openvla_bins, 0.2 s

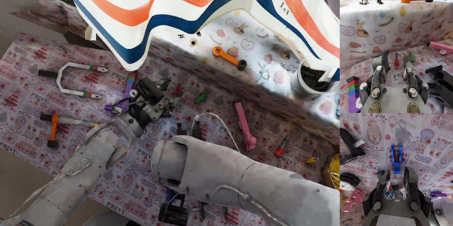R 13 173 993, -2 31 95, -98 -19 4, 37. L 14 -68 1014, 71 -63 32, 69 70 -15, 34. Camera 1030, 0 -23 -97

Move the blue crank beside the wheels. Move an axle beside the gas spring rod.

128 129 130 128 128 128 76 130 127 129 128 128 128 72
